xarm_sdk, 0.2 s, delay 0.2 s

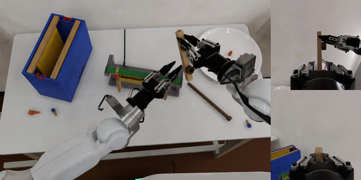R 560 -122 438, 79 54 -27, 57 -82 0, 20. L 506 -110 364, 65 -73 22, -71 -49 50, 34. Camera 108 26 1081, 40 -1 -91, -2 -100 0
right.set_servo_cartesian([560.0, -121.5, 438.0, -179.7, -74.1, 34.1])
right.set_gripper_position(189)
left.set_servo_cartesian([505.6, -110.5, 364.5, 66.6, -56.8, 61.7])
left.set_gripper_position(316)

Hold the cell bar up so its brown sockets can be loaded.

right.set_servo_cartesian([559.7, -121.4, 437.9, -179.7, -74.1, 34.3])
right.set_gripper_position(0)
left.set_servo_cartesian([518.9, -123.0, 367.8, 67.0, -56.1, 61.4])
left.set_gripper_position(306)
